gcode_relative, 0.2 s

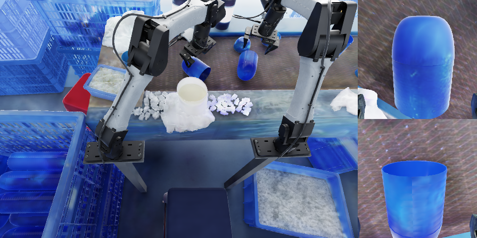R 436 -284 99, 8 4 -100, -33 -94 -6, 98. L 377 -11 97, 17 1 -98, 68 -73 12, 98. Camera -245 108 665, 49 -5 -87, -4 -100 3

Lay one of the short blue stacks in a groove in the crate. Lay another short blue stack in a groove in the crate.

T1 G91 G1 X0.5 Y0.2 Z-3.1
T2 G91 G1 X0.5 Y-1.1 Z-2.4
